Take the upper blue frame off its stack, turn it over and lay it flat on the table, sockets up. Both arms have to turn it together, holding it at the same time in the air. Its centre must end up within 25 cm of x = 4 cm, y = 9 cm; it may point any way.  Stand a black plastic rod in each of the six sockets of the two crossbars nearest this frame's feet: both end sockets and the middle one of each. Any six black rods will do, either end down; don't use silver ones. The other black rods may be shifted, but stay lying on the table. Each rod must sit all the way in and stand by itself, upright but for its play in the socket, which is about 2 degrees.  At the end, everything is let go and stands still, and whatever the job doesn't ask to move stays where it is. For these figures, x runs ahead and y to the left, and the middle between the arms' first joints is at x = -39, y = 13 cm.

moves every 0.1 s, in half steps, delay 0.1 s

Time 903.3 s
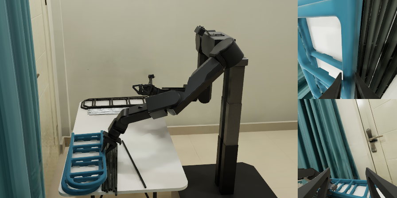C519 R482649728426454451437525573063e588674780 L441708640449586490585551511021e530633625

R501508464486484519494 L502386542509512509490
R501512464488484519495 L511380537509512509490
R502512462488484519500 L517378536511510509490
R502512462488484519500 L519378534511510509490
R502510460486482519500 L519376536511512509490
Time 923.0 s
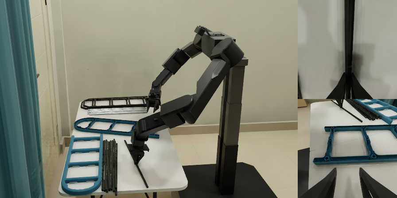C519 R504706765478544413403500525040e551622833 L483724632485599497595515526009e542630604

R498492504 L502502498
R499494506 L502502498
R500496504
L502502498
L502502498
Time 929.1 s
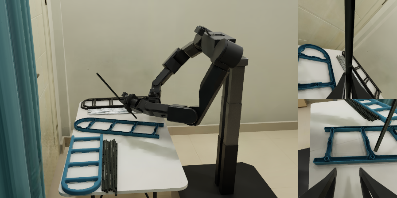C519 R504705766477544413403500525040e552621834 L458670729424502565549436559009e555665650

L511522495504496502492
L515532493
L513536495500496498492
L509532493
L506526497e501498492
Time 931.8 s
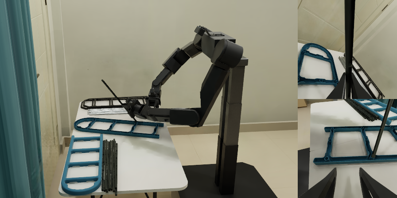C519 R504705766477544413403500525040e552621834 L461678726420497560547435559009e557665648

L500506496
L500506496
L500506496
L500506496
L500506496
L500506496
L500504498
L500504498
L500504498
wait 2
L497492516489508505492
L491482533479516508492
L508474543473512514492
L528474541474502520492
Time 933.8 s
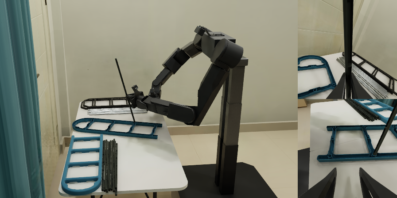C519 R504705766477544413403500525040e552621834 L469667743428498569568474569009e552663649

L547494557478518522492
L545504552478512516492
L544510546481504514492
L535516537485502509492
L529522531490502503492e499500514
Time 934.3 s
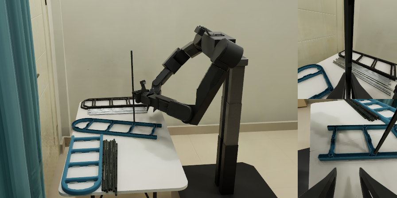C519 R504705766477544413403500525040e552621834 L477666752433499574574499567009e550662651

L522524524494502499492
L518526520496506498492
L513532513
L513534513
L513532513
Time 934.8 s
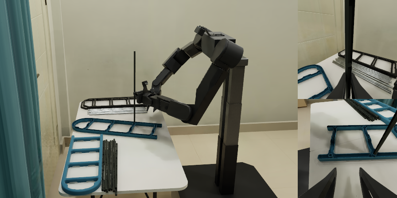C519 R504705766477544413403500525040e552621834 L478669754433498575575501567009e550661652

L513528513496502496492
L513524513
L513522513
L513522513496502496492
L513522513496502496492
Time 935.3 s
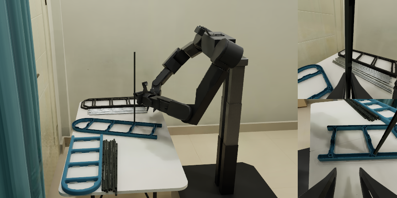C519 R504705766477544413403500525040e552621834 L478669754433498575575501567009e550661652

L511522509497500494492
L511522509497502494492
L513522509
L513522509
L513522509
L513522509
L511522509
L513522509
L513522509
L511522509
L511522509498502496524
L511522509498502496524
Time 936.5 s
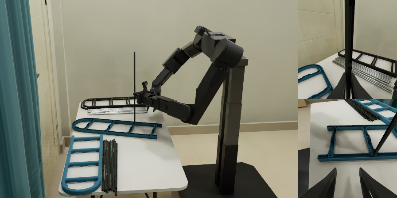C519 R504705766477544413403500525040e552621834 L479670755434499575575501566013e550662652

L511516507498500496519
L503480506
L495470506506500505500
L497474506506500505500
L497480506
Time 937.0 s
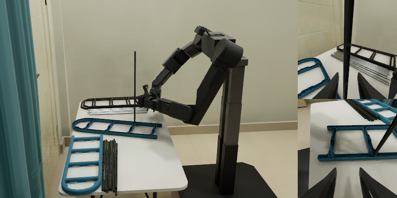C519 R504705766477544413403500525040e552621834 L481675755434503575575500566032e552663651

L515484485
L531486465
L536502431494502499500
L535530407484502495500
L510530392474502494500
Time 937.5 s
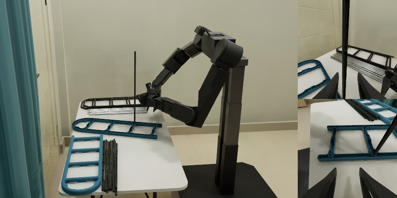C519 R504705766477544413403500525040e552621834 L487675743435509576576503565032e553661640

L492526395469506491500
L474522387465506493493
L457518376460506494493
L456526369459506492493
L454530365455506492500e483440422
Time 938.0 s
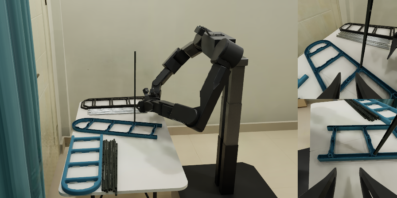C519 R504705766477544413403500525040e552621834 L482681720443537574582514556023e551652621

L453536361451506487495e482438432
L445536356453502488500
L436540345449502489494
L440544342447502487500
L448550347447502485494
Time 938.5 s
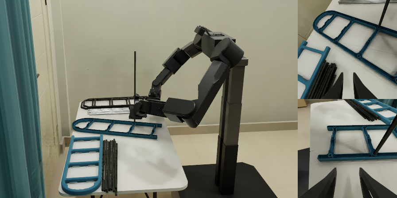C519 R504705766477544413403500525040e552621834 L472688689456571555589526538014e544636608

L450552347449502485500
L448550343449502485500
L447548336447500485500
L447548338447500487500
L451550351449502485500e450464542
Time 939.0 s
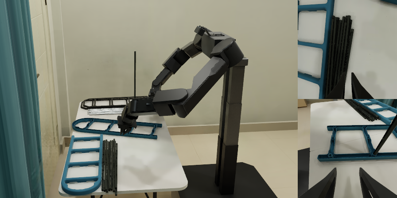C519 R504705766477544413403500525040e552621834 L461698654468593520594529517010e533622609

L457556380459502486490e446478563
L462562394467498489490
L478564416477494492500
L488560439490490495500
L498538458494494495500
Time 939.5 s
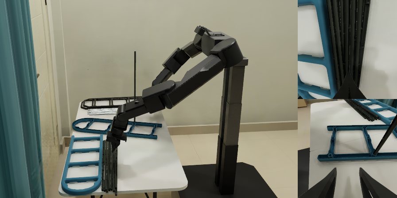C519 R504705766477544413403500525040e552621834 L452713635475597501596525508000e522617623

L507518469494494495500
L504504476
L504504482
L504502482
L504502482
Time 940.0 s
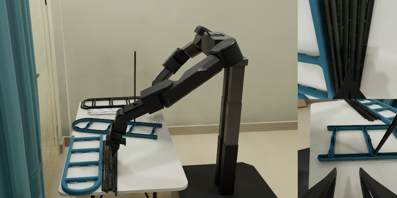C519 R504705766477544413403500525040e552621834 L452714634476597500597524509000e520618628

L503502486
L503502488
L503502492
L503502494
L503502494
L503502494
L501500494
L500500496
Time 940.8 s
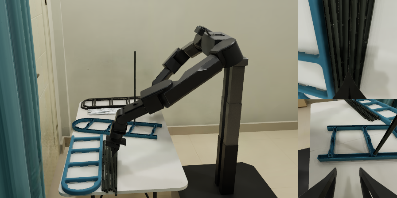C519 R504705766477544413403500525040e552621834 L452714633476597499597524509000e520618628

hold
hold
hold
L496508500499500506500
L490514497497500512500
L496520500499500510500
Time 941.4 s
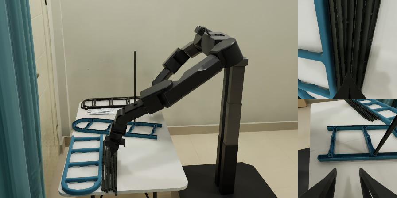C519 R504705766477544413403500525040e552621834 L450714630471595496595530510000e521618627

L499526512501502508500
L493522515501502510500
L490520517501502512500
L496514518501504506500
L506512519
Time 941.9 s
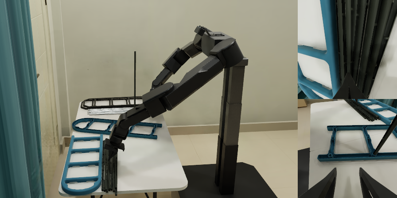C519 R504705766477544413403500525040e552621834 L448718630462592496592538510000e522621627

L501504516
L501504516
L501504516
L501504516
L501504516
L501504514
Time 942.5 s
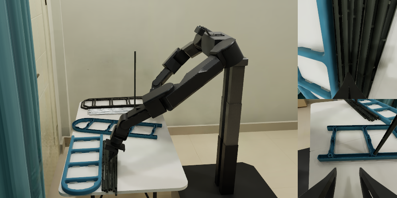C519 R504705766477544413403500525040e552621834 L448718631462592497592538509000e522622627

L501502510
L502502504
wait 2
L504512502
L508522503500500502500
L514526499
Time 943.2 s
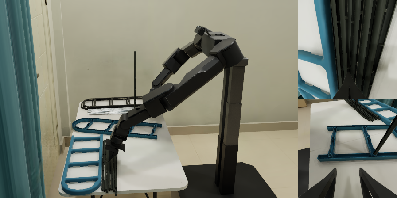C519 R504705766477544413403500525040e552621834 L449721632461592498592539509000e523623628

L517522492498498500500
L515512491498498500500
L519510494500498496500
L522508496503498490500
L521500490503496488500
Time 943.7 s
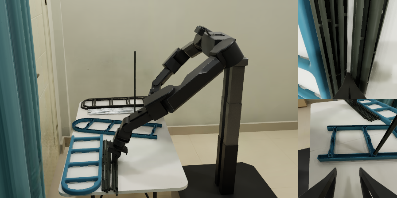C519 R504705766477544413403500525040e552621834 L453724633465594497593535508000e524625628

L519496490503496488500
L521494490501498486500
L523494490501498484500
L521494492503498484500
L513486493503496488500
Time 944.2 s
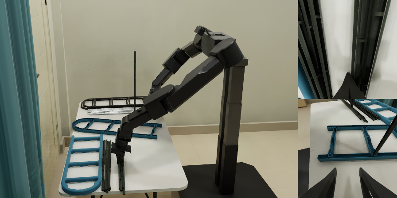C519 R504705766477544413403500525040e552621834 L460725634479598499597521508000e523624628

L509482489499496490500
L501470492501498492500
L489456493502498496500
L493474491
L505498492
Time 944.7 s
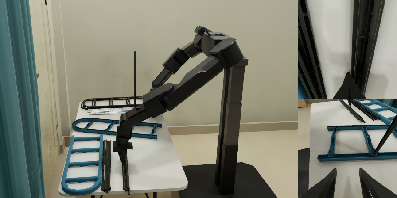C519 R504705766477544413403500525040e552621834 L462721634487599498599514508000e523622626

L521510492
L535516495
L542506498
L556504501
L566504502
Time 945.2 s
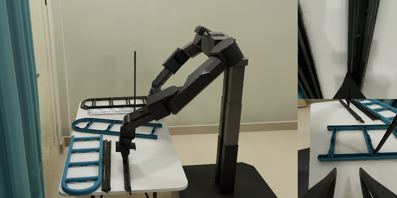C519 R504705766477544413403500525040e552621834 L469722633485599497598515510000e528624619

L570504504
L500500500500500500500
L500500500500500500500
L473484489491490505500
L496490500
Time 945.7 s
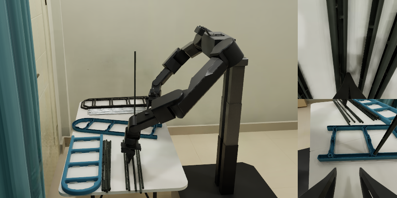C519 R504705766477544413403500525040e552621834 L473723634485599495598515510000e532626613

L499494490
L499494490
L499492490
L499486490
L499482492
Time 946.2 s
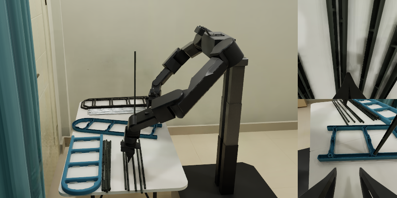C519 R504705766477544413403500525040e552621834 L473722634486599495598515511000e533626612

L496476496
L494468501
L494464499500500502522
L492460497500500504522
L488470497502500504517
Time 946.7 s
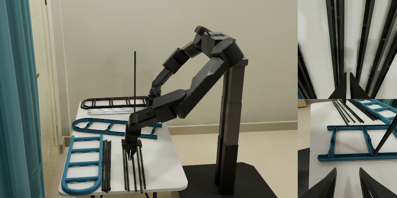C519 R504705766477544413403500525040e552621834 L475717633487599494598514511020e534624609

L488480499
L490488499
L490490499
L490490499
L490490497
L492492497
L496494498
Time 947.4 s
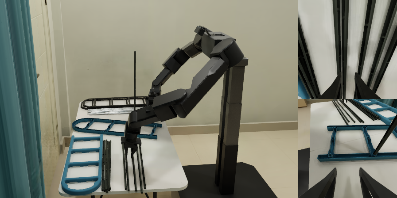C519 R504705766477544413403500525040e552621834 L473715633485599495598515511022e535623608

hold
hold
hold
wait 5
L520502502496504500500
L540502504492506501500
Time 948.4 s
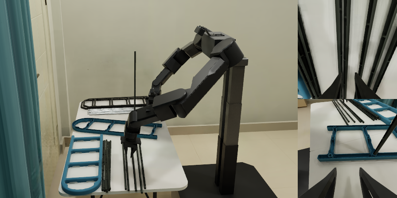C519 R504705766477544413403500525040e552621834 L474714633485599493598516510022e536624606

L562508508492510501500
L583522516490512497500
L571528519494510495500
L548530521501508494500
L531534513499504494500
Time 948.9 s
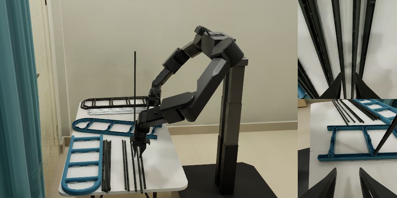C519 R504705766477544413403500525040e552621834 L486716634484598488599516504022e543626601

L529540509499502494500
L525534508501502494500
L517524510
L509516507
L507514507
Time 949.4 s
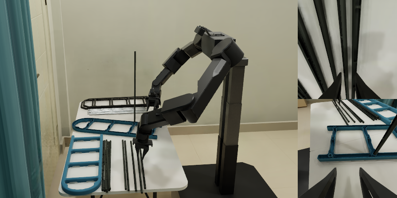C519 R504705766477544413403500525040e552621834 L488719634486598489599515503022e543627601

L509514507
L507514507
L507514507
L505510507
L504504502
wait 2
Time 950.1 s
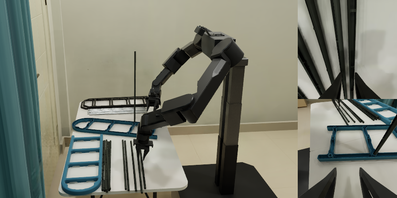C519 R504705766477544413403500525040e552621834 L489721635487598489599514503022e543628602

L510506503500500498500
L518510506501500494500
L517512510505500494500
L511508513508500499500
L507506513508500499500
L507506513508502499500
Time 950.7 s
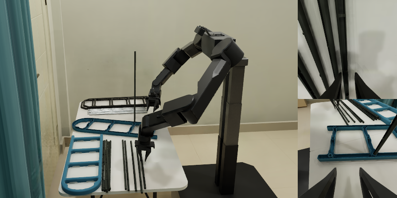C519 R504705766477544413403500525040e552621834 L492723638489599493599511503022e544629602

L507506513506502499500
L509508511506502499500
L509508513508502499500
L507508511506500501500
L505506509504500500500
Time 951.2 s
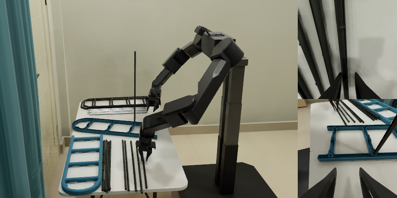C519 R504705766477544413403500525040e552621834 L494724640490599499599510502022e544630602

L507508509506500501500
L507508509504500498478
L509508509502500498477
L507506509502500500491
L509504509502500498492
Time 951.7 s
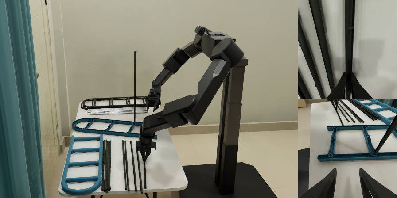C519 R504705766477544413403500525040e552621834 L493724640489599500599511502009e545630602

L509504509502500498492
L509506507502500498492
L509504507
L509504507
L509506507
L508506505
L508506505
L509504507
L509504507
L509506507
L508506503
L508506503
L508506505
L508506505
L508506505
L508480505
L508454505
L492436521508498503492
L471426529513492507492
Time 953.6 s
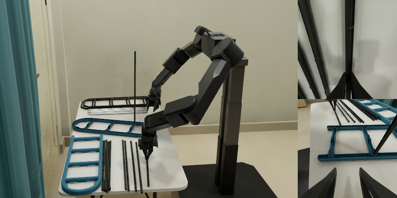C519 R504705766477544413403500525040e552621834 L498720645493600504600506505009e546630601

L461424549519490508492
L456418562524488506492
L452412566526488506492
L451408574527488509492
L450404584531486507492
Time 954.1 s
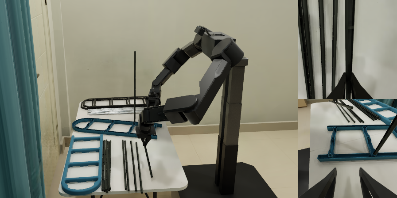C519 R504705766477544413403500525040e552621834 L493706659493597522598503518009e546629600

L452400588534486505492
L450396588537482507492e495512514
L452392590542480506492e499518516
L459390597548476502492
L461394595550476503492
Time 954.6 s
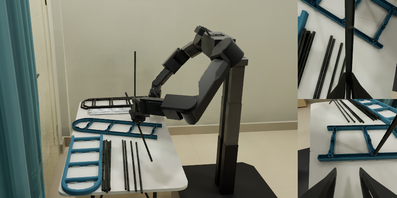C519 R504705766477544413403500525040e552621834 L483684682486584553593493537009e546633604

L463390593556474503492
L461388591560470504492
L472402586562470504492
L482410583562472502492
L491430574562472500492
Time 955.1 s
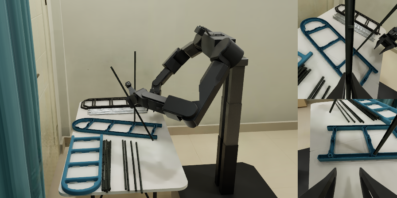C519 R504705766477544413403500525040e552621834 L476662704466546582579467552009e550645613

L494438570562470502492e546580569
L504460561556472499492e552578573
L509472557550474501492
L508488543538480502492
L507496533532484501492
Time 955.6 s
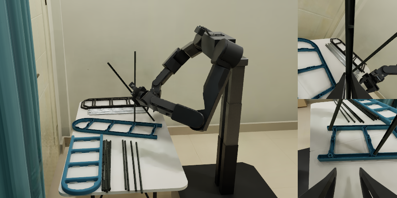C519 R504705766477544413403500525040e552621834 L477656720445506584566441547009e560661628

L505516516516492497492
L504534504
L499538492498498498492
L501538492496498496492
L499526492
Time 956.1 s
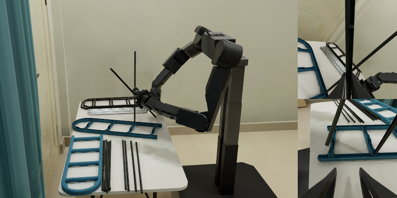C519 R504705766477544413403500525040e552621834 L480662723442500582562435544009e566666633

L494508495
L490496495
L491496493
L490496495
L490496495
L492496495
L494494495
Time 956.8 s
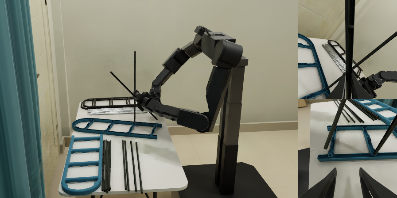C519 R504705766477544413403500525040e552621834 L480664723442501582561435544009e567666633

L496496498
hold
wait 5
L502512496500498500492
L507522495502496500492
L513530495502494498492
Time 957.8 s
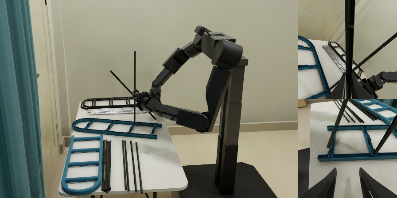C519 R504705766477544413403500525040e552621834 L479663722441499581563436545009e567666633

L516536495500494498492
L516532497
L512526497502498498492
L506516497
L508514499
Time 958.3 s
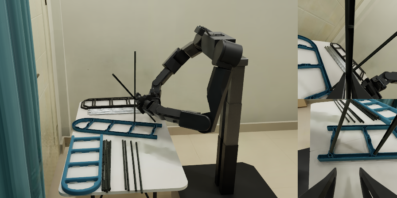C519 R504705766477544413403500525040e552621834 L481668721438498579561436547009e569667633

L506508501
L506506501
L506506501
L506506501
L506504501
hold
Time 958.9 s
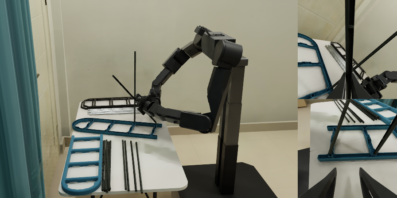C519 R504705766477544413403500525040e552621834 L482669721438499579561436547009e570668633

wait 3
L502504498
L506508499502498500492
L506510499
L504512498
L498508498498498500492
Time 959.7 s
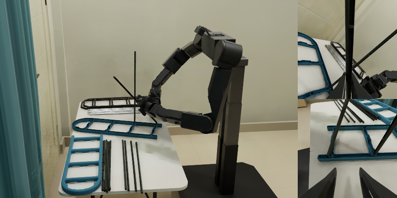C519 R504705766477544413403500525040e552621834 L483670721438497578561435546009e571668633

L496510496
L498510498
L498512496498498500492
L498512496
L500508498
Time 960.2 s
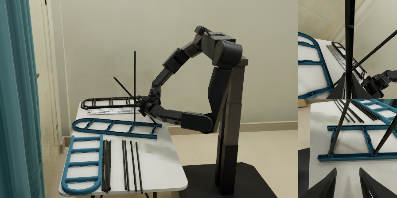C519 R504705766477544413403500525040e552621834 L483672721437498577560436548009e571668633

L498506498
L498506498
L498506498
L498504500
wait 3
L503492514495508506492
L507484529491514511492
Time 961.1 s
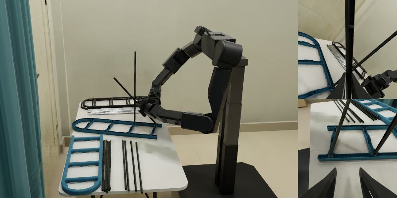C519 R504705766477544413403500525040e552621834 L483672721438498578562437547008e571668634

L524474540482510518492
L542466542478502524492
L564456548483504527492
L572458551485508527492
L573466553485510527492
